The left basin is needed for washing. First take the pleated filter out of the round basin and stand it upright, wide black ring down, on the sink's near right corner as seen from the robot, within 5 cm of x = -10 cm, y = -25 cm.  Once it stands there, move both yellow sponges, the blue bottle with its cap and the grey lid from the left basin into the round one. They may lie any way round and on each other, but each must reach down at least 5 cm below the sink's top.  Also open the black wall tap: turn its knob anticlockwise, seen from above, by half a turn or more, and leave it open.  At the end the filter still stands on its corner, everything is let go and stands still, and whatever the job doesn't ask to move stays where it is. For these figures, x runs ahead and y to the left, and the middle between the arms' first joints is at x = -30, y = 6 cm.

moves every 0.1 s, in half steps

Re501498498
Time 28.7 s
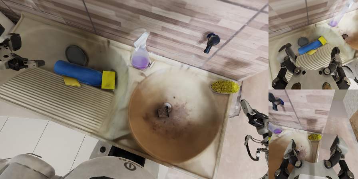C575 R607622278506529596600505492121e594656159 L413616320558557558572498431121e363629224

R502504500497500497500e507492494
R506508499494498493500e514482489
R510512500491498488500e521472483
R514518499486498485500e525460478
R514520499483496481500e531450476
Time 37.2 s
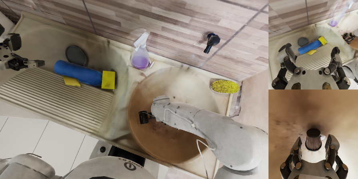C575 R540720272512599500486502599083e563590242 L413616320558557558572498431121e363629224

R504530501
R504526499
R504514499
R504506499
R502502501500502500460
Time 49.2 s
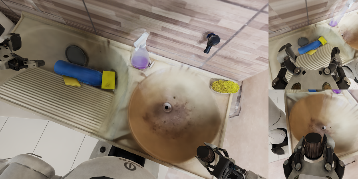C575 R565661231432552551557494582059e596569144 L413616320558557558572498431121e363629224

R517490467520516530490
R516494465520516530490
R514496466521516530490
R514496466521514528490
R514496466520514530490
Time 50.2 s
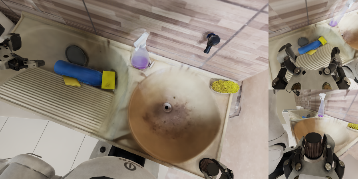C575 R571660218434498575575497566059e604586143 L413616320558557558572498431121e363629224

R499532496e507530496
R499522496e502522491
R502508500
hold
R500502498498500500534
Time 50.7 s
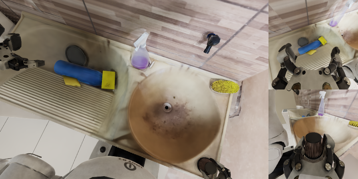C575 R571663218434498575575497566063e605590143 L413616320558557558572498431121e363629224

R500502498498500500534
R500502498498500500525
R500502498500500500506
hold
hold
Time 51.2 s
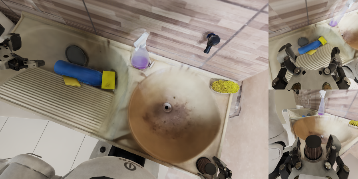C575 R571663217434498575575498566091e605589142 L413616320558557558572498431121e363629224

hold
R506478492
R514458482
R518438481
R515428484
R510428489
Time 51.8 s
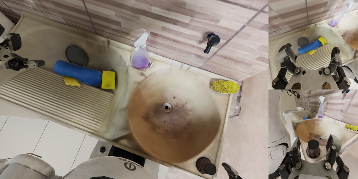C575 R574651213434498575575498566091e599580140 L413616320558557558572498431121e363629224

R504430493
R501458498e470476478
R500486500e485498481
hold
hold
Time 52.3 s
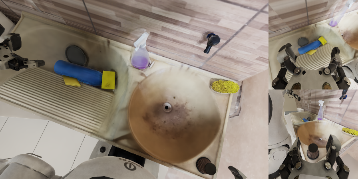C575 R575644213434498575575498566091e594574137 L413616320558557558572498431121e363629224

hold
hold
R506490525498508499494 L518524500497508505500
R512478551495516497494 L537548499496516511500
R508476541497510497492 L531544501496514509500
R508478541497510495488e479494480 L533544498496514509500
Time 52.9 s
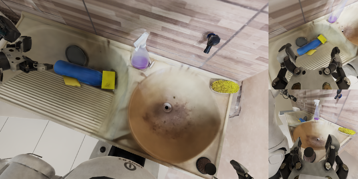C575 R577641221440502580580499560082e592571136 L418623321559561552566500425121e362627225

R513476556495514495488e479494480 L539554501495518512500e488466503
R515466564499516494489 L547564499493522514500e487458507
R508476543499510494494 L529548499494514510500
R508478541497508495489 L528548497494514510500
R513474554497510495492 L535554500496516511500
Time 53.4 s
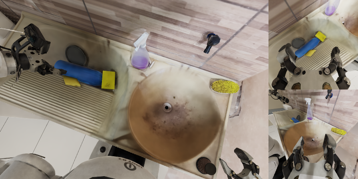C575 R581637232450507586586498550067e588569134 L426634321560568542555503417121e361621227

R511470563497512495495 L543564498495520514500
R506480542497508497500 L531546499496514509500
R506482542497506495500 L529546499496514509500
R513480554496508493500 L533556500497518513500
R511472563496508493500 L538568497495520515500
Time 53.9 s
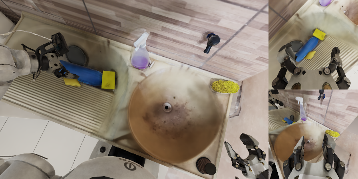C575 R585631248459513590591495541062e588567135 L436648321558575531540506409121e360613234

R506480544497506497500e507488519 L526548496496514509500
R506480544497504497500e507488521 L526548496496514509500
R511480555495508495500 L531558499497518513500
R513472565497508495500 L536570496495520515500
R506480544497504497500 L524550496496514511500
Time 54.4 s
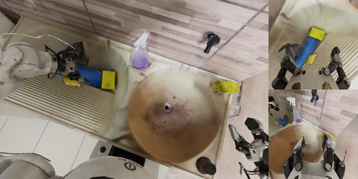C575 R587626260466518592593494536062e590565140 L445661321555581521526507404121e363602245

R508478543497508497500 L522550497497514513500
R514472552494512499500 L526560498499518515500
R510466561494512499500 L532572495497520515500
R508476543495508497500 L519552495496512511500
R503472540494510501500 L518552498499514513500
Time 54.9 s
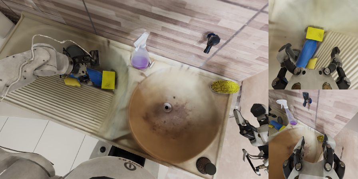C575 R590620271474523594596495528062e592564143 L451672321549586514513508401121e370592256

R511466547493516504500 L527560500499518513500
R508460552492516502500 L530568495497520515500
R505472538494510501500e494478526 L519550495498514511500
R502478524496506501500e492482520 L518540498499508506500
R504486518496508501500 L517536502501506504500
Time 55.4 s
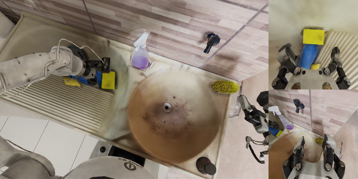C575 R593613281485528595599500515062e591560149 L458686321543590507499509400121e382587269

R504486516497506503500 L516534500499506504500
R501490512497504503500 L513528501
R502490510 L511522502500502502500
R502492508500504500500 L508518500
R504492507 L508514500500504502500
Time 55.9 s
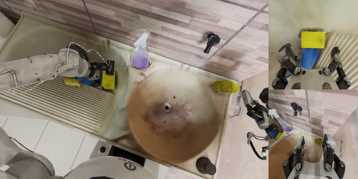C575 R593611284488530595599502512062e590559150 L460692321541591506497508400121e386588273

R499494506498502500500 L508512500
R501496504 L506510501
R501494506 L506510501
R503496505498502500500 L507510503500502502500
R503496505 L506508501
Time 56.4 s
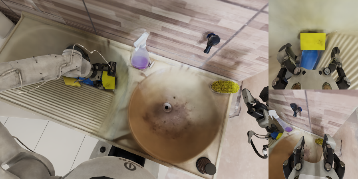C575 R593610285489531594599503511062e590558151 L462695321540592506494508401121e389589275

R501496504 L504504501
hold
hold
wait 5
L505522503499500496500
L510544506499500494500
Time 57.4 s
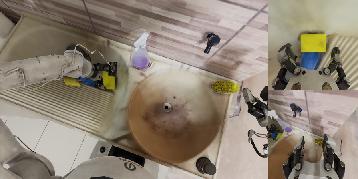C575 R593610285490531594599502510062e590558151 L463697322542591506494509401121e391590276

L505552503
L502546501498500499500
L504540501
L502540501
L502524500e524502513
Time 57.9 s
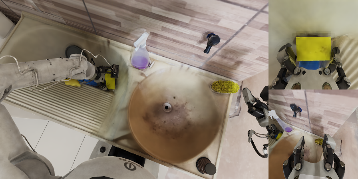C575 R593610285490531594599502510062e590558151 L465707323543590505494508400121e395595280

L498510500e516494506
L496502501500500502494
L496500501500500502494
L498500499498500500488
L498502499498500500488
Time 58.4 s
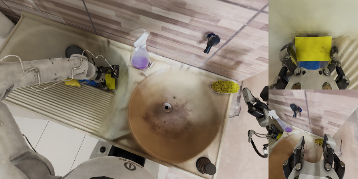C575 R593610285490531594599502510062e590558151 L464708323543590504494508400112e397594281

L498502500500500500488
L498502499500500500488
L500500498500500500494
L500500498500500500494
L498478499500500500494
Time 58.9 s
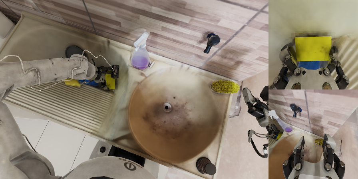C575 R593610285490531594599502510062e590558151 L464708322543590504494508400111e397594280

L496456499500500500504
L499440502
L500440502
L500462502
L500486502
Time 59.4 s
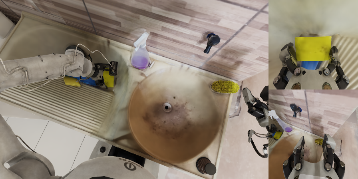C575 R593610285490531594599502510062e590558151 L464697323543590505494508401111e392589277

hold
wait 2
L506472484492506500500
L515446470486514501500
L529418464484518500500
L537406456479520499500
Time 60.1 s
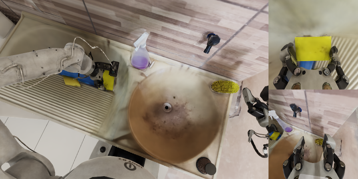C575 R593610285490531594599502510062e590558151 L466689316542591492486497401111e392585276

L552406451482514502500
L560416451485508506500
L563440452490504509500
L557460462494498510500
L557470462496496509500
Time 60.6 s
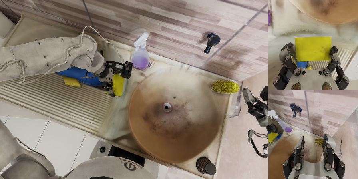C575 R593610285490531594599502510062e590558151 L481671303536590477484482403111e403573277

L534482478499498506500
L540488478500496508500e528490506
L555492473501488512500e543486508
L571490461501488512500
L541494474500494508500
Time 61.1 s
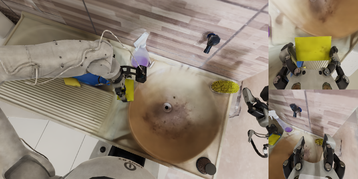C575 R594610285490531594599502510062e590558151 L492668296530593479494480402111e413568278

L542498478501492506500
L556506476502484508500
L570508465502486510500
L544506477502492508500
L543512482501492504500
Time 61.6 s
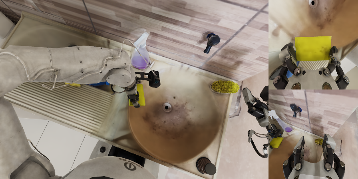C575 R594610285490531594599502510062e590558151 L503669291526595483505481402111e425566279

L555522481503486503500
L567528472502486501500
L542518480502492500500
L538526485501492498500
L550538486503488495500
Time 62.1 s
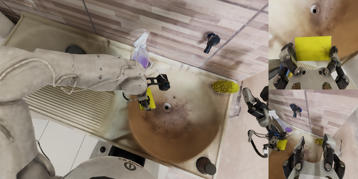C575 R594610285490531594599502510062e590558151 L514675287527596489517484403111e435569280

L558548478501488496500
L538530485501494498500e525530510
L532534488503494493500e517536512
L541548492502490489500
L544560487502490489500
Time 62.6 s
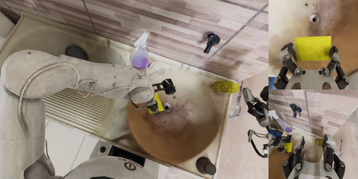C575 R594610285490531594599502510062e590558151 L526687284534594494526485405111e443578283

L528538489503494493500
L528538489502496491500
L539550493504492489500
L542564488502490489500
L526542490500494492500
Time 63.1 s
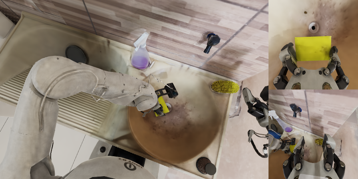C575 R594610285490531594599502510062e590558151 L534698283542591499531485406111e449588285

L527540492503498493500
L538550497506500492500
L545562489506500492500e554542485
L546560493507504494500e561538479
L546558495509510496500
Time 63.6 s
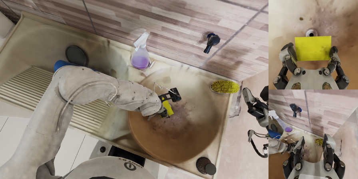C575 R594610285490531594599502510062e590558151 L545711281548588503529487405111e460598282

L545552498509510496500
L542552494508510498500
L542550494510512498500e554536467
L526542496506508499500e543526471
L510534500
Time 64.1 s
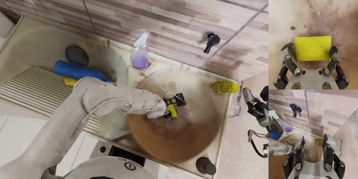C575 R594610285490531594599502510062e590558151 L553723281550587504521493402111e470607276

L503518503
L503506497
L503500497501500498514
L503500497501500498510
L501502496500502500507
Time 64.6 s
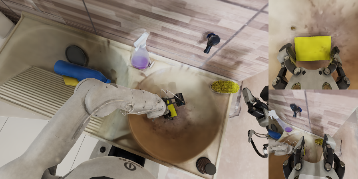C575 R594610285490531594599502510062e590558151 L553724281550586505521493403119e471609275

hold
hold
hold
hold
L489482498
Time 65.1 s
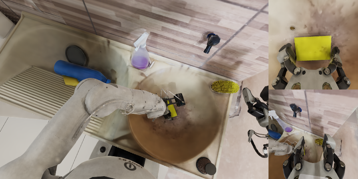C575 R594610285490531594599502510062e590558151 L553724280550586505521493402120e470608276

L479462499
L474442504
L472432505e478428511
L468420505e471416509
L463412511
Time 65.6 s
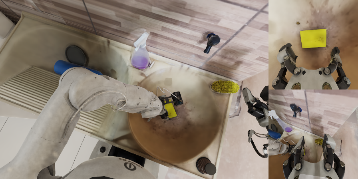C575 R594610285490531594599502510062e590558151 L546712280550587504520493402120e466595278

L470420511
L475432508
L486462503
L497484503
L501496498
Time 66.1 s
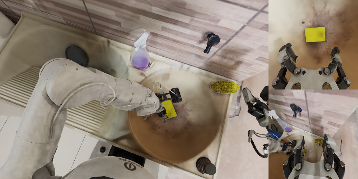C575 R594610285490531594599502510062e590558151 L541699282550586505520494402120e459583279

hold
hold
hold
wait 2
L478478503497490507495
L455454509497480513495
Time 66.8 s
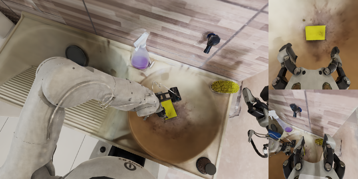C575 R594610285490531594599502510062e590558151 L539698281548588505524493403119e458582279

L440428514496474517488
L429418515494472520490
L425416520496470519488
L423420520496470519490
L430438519496474517488
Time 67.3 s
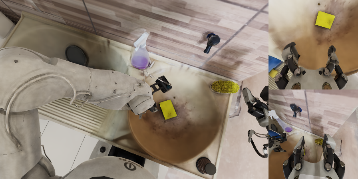C575 R594610285490531594599502510062e590558151 L518678285527596511552495415099e445564275

L439454521497476513492e451472491
L439462519496478511500e453480495
L439468519495478512495
L436474523497478513500
L432478526497476513500
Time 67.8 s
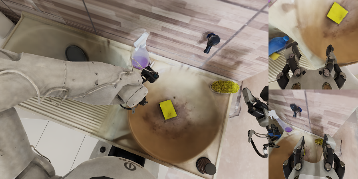C575 R594610285490531594599502510062e590558151 L502669290514598511568499427090e435558273

L457486516497486507500
L457490518499486506500
L439494521496480509500
L428492527496476511500
L451494520497484507500
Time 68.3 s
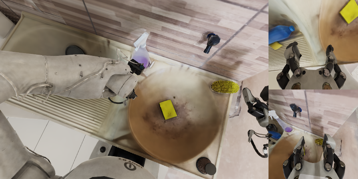C575 R594610285490531594599502510062e590558151 L490667294505599510578502438090e428555271

L451496518497486507500e469502501
L437500521496482509500e466506502
L428502527496478509500
L450500522497484507500
L450502524497484507500
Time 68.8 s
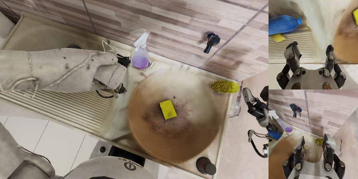C575 R594610285490531594599502510062e590558151 L475666298497600506587505450090e421556271

L439504527496480509500
L427506532496476511500
L450504522497484507500
L450506522497484507500
L437508527496480509500
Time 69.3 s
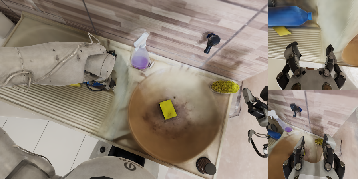C575 R594610285490531594599502510062e590558151 L463667303491600502592509463090e417556271

L427510532495476512500
L450508522496484509500
L452512522496484509500
L440516526494480510500
L427520532495476512500
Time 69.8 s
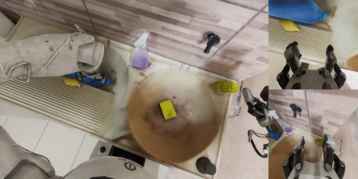C575 R594610285490531594599502510062e590558151 L447670309482598494597516480090e415559272

L451514520497486507500
L451516520496486509500
L440520524494480510500
L427524532493476512500
L453516519496486509500
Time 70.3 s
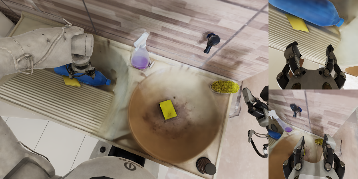C575 R594610285490531594599502510062e590558151 L435673314477596486597522493090e415563275

L453518519496486509500
L442520524495480512500
L429526529493476514500
L434532524491472514500
L444534517491472514500
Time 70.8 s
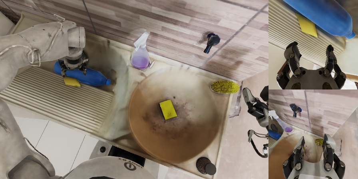C575 R594610285490531594599502510062e590558151 L421679319472593474594532512090e417571280

L458528512493480512500
L472528505496488507500
L479530499497490505500
L483528496497492505500
L485522497499494504500
